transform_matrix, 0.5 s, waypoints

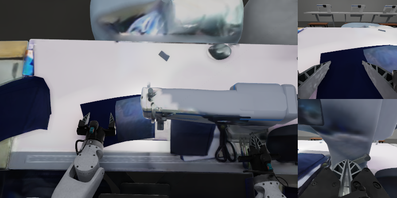R 289 -396 68, 97 8 -22, 8 -100 0, 0. L 364 175 9, 86 0 -51, 1 -100 0, 82. Camera 95 -22 1112, 30 1 -95, 2 -100 0
right matrix: 0.218 0.082 0.973 0.289 0.021 -0.997 0.079 -0.396 0.976 0.003 -0.219 0.068; gripper: 0.000
left matrix: 0.513 0.005 0.858 0.364 0.005 -1.000 0.003 0.175 0.858 0.003 -0.513 0.009; gripper: 0.082

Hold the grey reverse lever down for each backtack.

right matrix: 0.226 0.084 0.970 0.289 0.020 -0.996 0.082 -0.396 0.974 0.001 -0.227 0.057
left matrix: 0.527 0.001 0.850 0.359 0.005 -1.000 -0.002 0.174 0.850 0.005 -0.527 0.004; gripper: 0.083
